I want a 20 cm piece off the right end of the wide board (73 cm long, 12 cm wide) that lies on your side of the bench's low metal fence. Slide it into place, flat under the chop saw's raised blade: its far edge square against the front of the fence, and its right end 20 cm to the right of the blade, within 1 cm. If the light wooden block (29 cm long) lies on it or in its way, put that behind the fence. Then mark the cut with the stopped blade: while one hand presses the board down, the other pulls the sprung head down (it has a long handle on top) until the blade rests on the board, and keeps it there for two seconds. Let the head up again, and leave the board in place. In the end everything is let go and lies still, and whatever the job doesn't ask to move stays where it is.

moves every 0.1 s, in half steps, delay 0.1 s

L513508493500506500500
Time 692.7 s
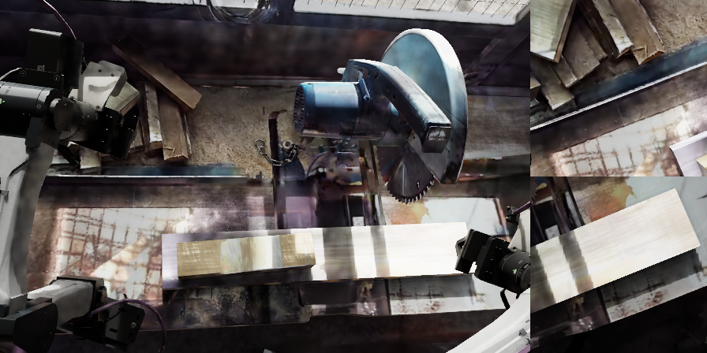C566 R612668290518588544594498465090 L452670339516589543595498469090

L525516486500512500500
L555536465500528500500
L578546451502540502500
L597554439504550502500
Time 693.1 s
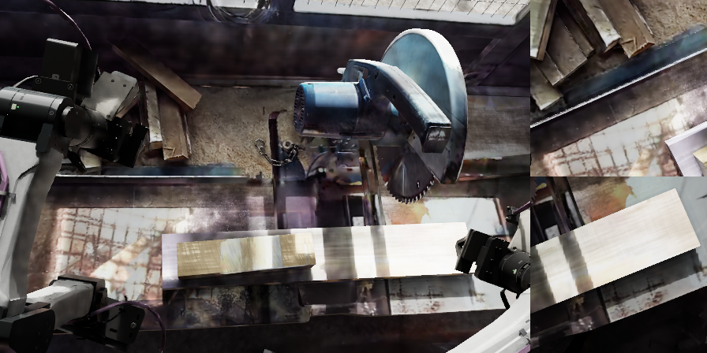C566 R612668290518588544594498465090 L457675335519590539592497461090

L603556441506552499500
L604560445506552499500
L604560447508552499500
L606558451508550499500
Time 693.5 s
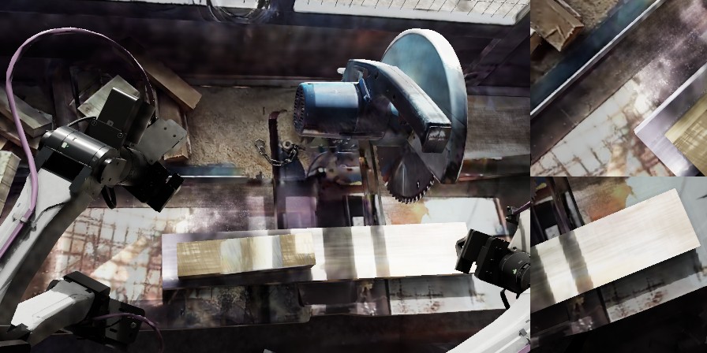C566 R612668290518588544594498465090 L475687323529591529576497435090

L606558451508550497500
L606558453508548497500
L606562453506548497500
L610566454506548497500
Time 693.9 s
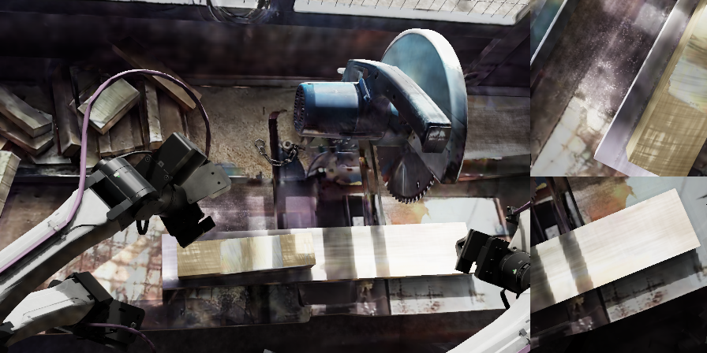C566 R612668290518588544594498465090 L492698311537591519551497414090

L612566454506548497500
L610562454506548495500
L607558457505548494500
L584542469505538494500
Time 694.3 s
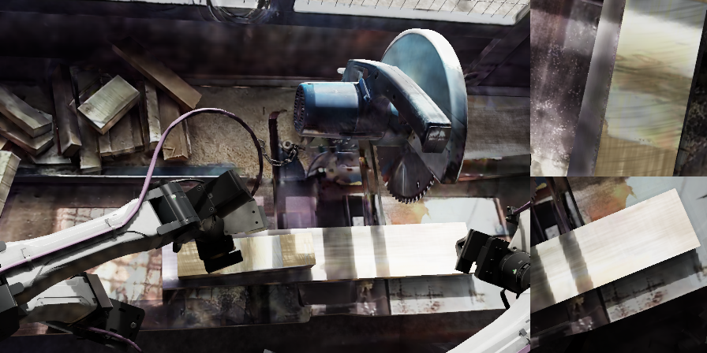C566 R612668290518588544594498465090 L508711302539592508526498404090

L564528476503528494500
L537510489503516494500
L522500494501510494500
L512496497500506496500
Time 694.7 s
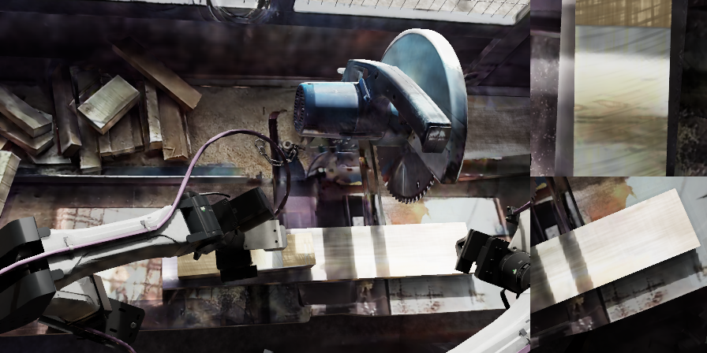C566 R612668290518588544594498465090 L516716299541591505513499401090

L506498495
L504500496
L504500496
L504500496
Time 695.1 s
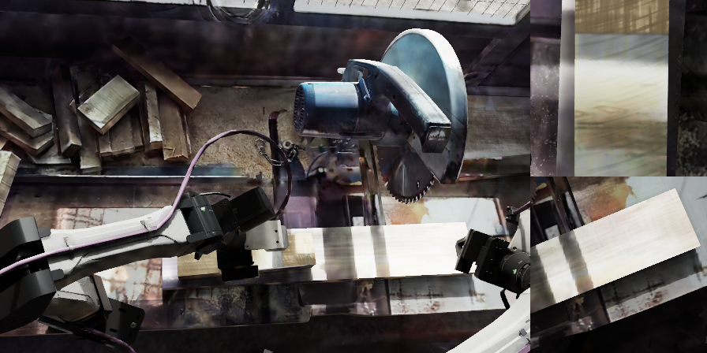C566 R612668290518588544594498465090 L517716299542591504512499401090

L504500498
hold
hold
L502496500
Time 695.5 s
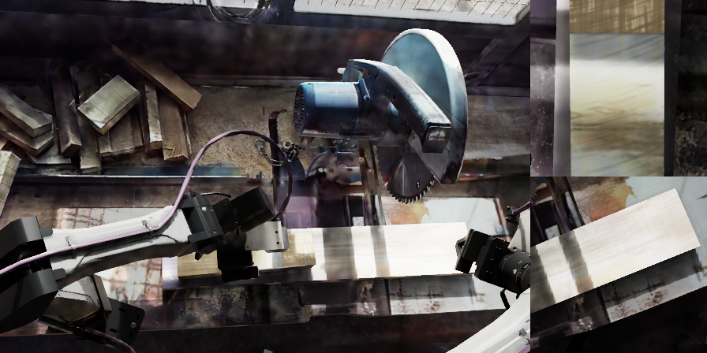C566 R612668290518588544594498465090 L517716298542591503511498401090

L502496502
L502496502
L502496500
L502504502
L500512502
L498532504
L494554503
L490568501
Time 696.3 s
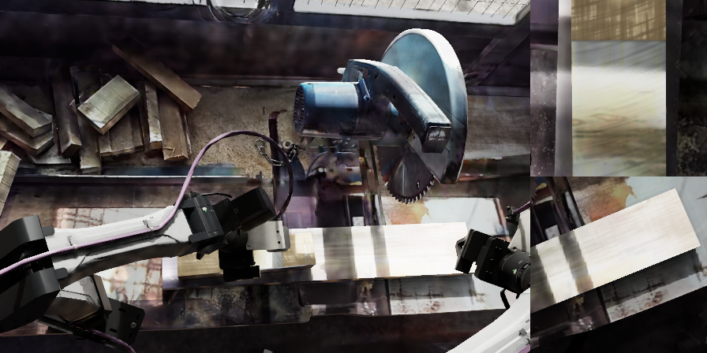C566 R612668290518588544594498465090 L518717299543590504511499401090

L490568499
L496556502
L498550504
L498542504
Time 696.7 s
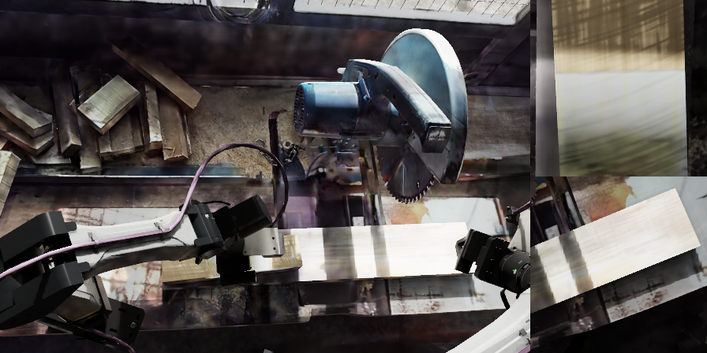C566 R612668290519588544594498465090 L517726298541591503510498401090

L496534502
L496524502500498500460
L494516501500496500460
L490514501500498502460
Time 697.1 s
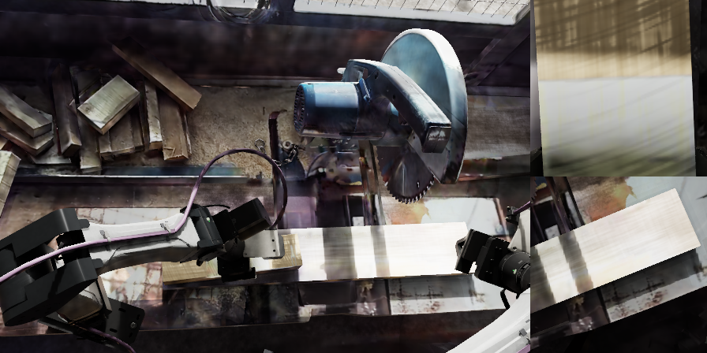C566 R612668290519588544594498465090 L518730298543590502509498400071

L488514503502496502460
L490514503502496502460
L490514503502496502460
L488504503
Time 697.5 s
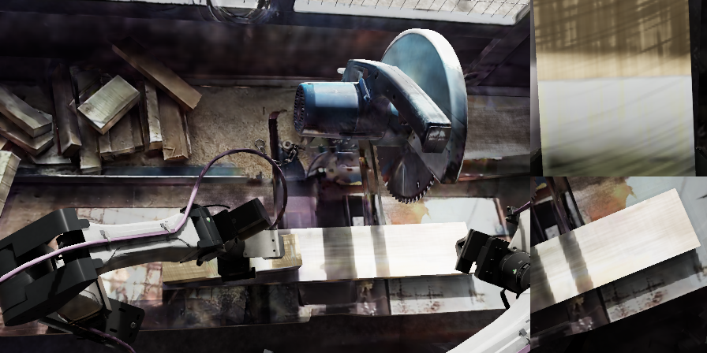C566 R612668290519588544594498465090 L518730298543590502509498400071

L488496503
L490466503
L488438503
L490422503
L495412506
L505426510505498494490
L507444509505498492490
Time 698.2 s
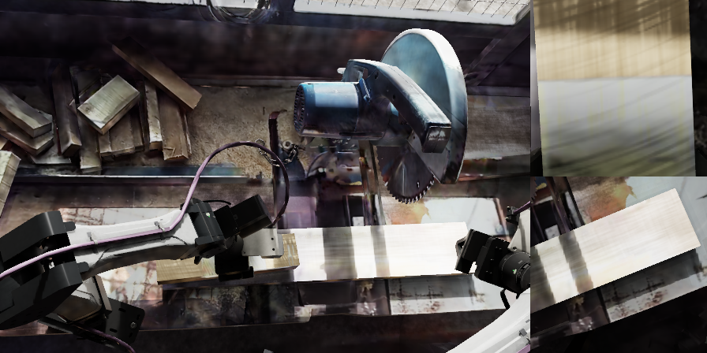C566 R612668290519588544594498465090 L516724297538592501510497401071

L507458509505498492490
L507462509505496492490
L513460513507496489490
L515460513507496487490
